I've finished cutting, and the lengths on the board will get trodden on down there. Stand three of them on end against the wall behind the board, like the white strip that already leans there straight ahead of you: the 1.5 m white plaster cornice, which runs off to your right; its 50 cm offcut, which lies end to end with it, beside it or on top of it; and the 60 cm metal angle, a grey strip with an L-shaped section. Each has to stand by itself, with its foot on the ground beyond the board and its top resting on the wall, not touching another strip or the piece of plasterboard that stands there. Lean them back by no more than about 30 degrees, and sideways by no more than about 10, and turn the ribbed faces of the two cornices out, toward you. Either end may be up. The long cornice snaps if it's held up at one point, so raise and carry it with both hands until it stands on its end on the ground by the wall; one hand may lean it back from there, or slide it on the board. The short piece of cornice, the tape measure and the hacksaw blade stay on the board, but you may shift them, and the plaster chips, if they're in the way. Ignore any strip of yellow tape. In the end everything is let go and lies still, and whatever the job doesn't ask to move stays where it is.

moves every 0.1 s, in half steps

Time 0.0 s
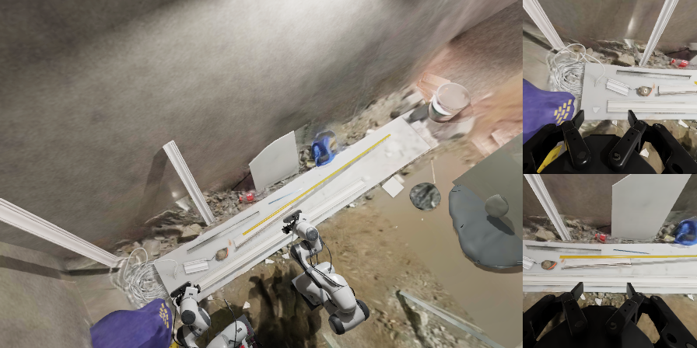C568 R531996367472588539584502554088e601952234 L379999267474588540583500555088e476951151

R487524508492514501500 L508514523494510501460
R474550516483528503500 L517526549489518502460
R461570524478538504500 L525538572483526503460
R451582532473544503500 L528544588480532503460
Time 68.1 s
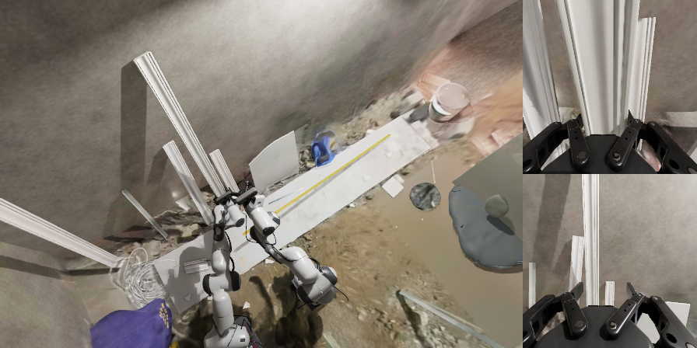C568 R453915406448521582584495554088e560926270 L410999435451543576584499555079e433975275

R536504498 L505508511496508499490
R532502500 L505508511496508499490
R532498503499504504500 L505508511496508499490
R531496505499504504500 L505508511496508499490
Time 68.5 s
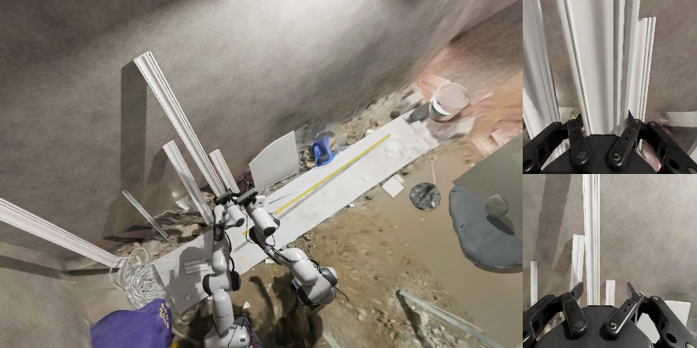C568 R454916405447522582583495555088e560926269 L410999435451543576584499554079e432975275

R531496505499504504500 L505508511496508499490
R527496504 L505508511497508500490
R522496503 L505508511497508500490
R513496502 L505508511497508500490
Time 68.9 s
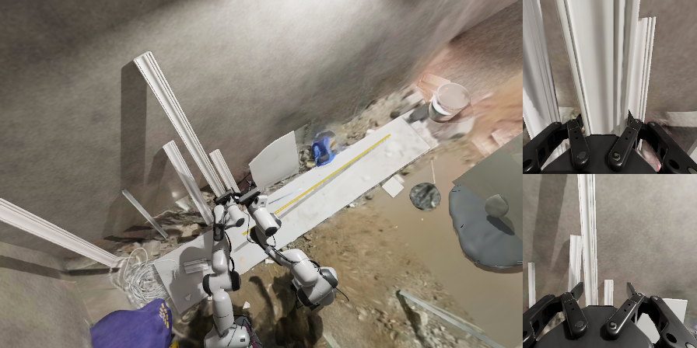C568 R457916406448522583584497554088e560926267 L410999435451543576584499554079e432975275

R504498501 L505508511497508500490
L505508511497508500490
R494498498 L505508511497508500490
R493498500 L505508511497508500490
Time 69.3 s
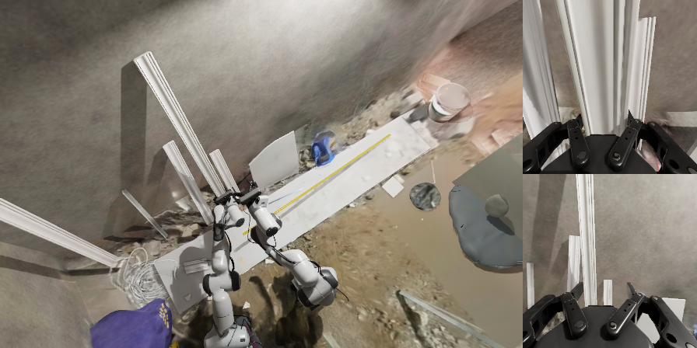C568 R458916406449521583585497553088e561926266 L410999435451543576584499554079e432975275

R493498500 L505508511497508500490
R493500500 L505508511497508500490
R494500501 L505508511497508500490
R494502501 L505508511497508500490
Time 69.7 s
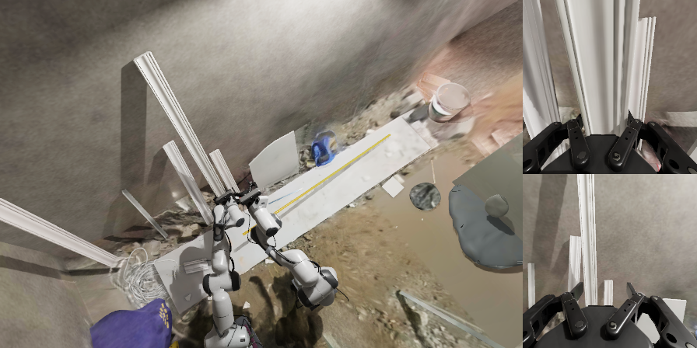C568 R458916405448521583585497553088e561926267 L410999435451543576584499554079e432975275

R496500502 L505508511497508500490
L505508511497508500490
L505508511497508500490
L505508511497508500490
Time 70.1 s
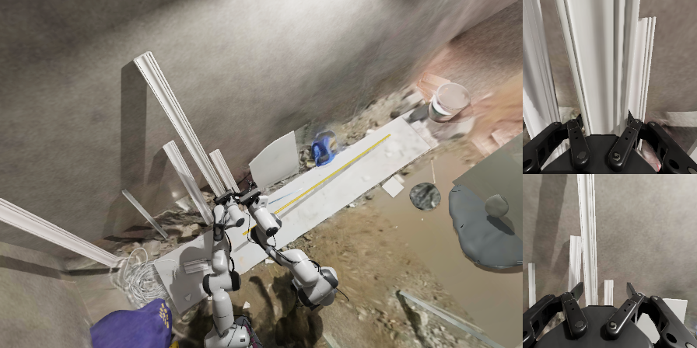C568 R457916406448521583584497554088e561926267 L410999435451543576584499554079e432975275

L505508511497508500490
L505508511497508500490
L505508511497508500490
L503506507497504500490
L502504501500500500490
L502504501500500500514
L502504501500500500510
L502504501500500500510
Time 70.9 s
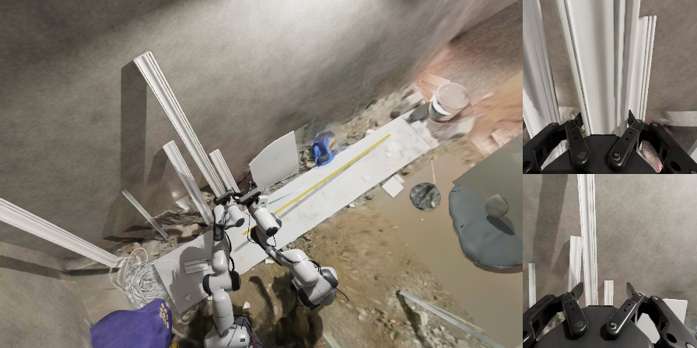C568 R457916406448521583584497554088e561926267 L410999435451544576584499555086e432976275

L503500502500502500505
L502484504
L503470507
L503470507
